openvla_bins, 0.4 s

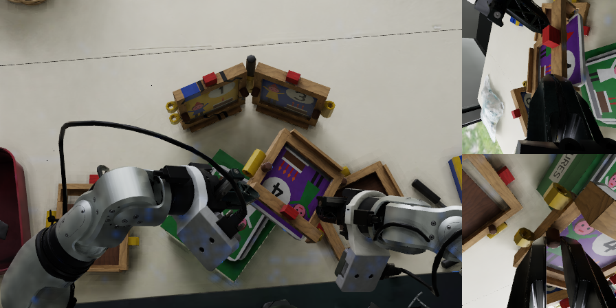R 127 75 817, -40 0 92, -92 -9 -39, 11. L 24 51 746, 77 7 64, -55 59 59, 0. Camera 946, 0 -28 -96

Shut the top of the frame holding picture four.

111 128 114 144 135 95 0 135 134 123 93 122 118 0
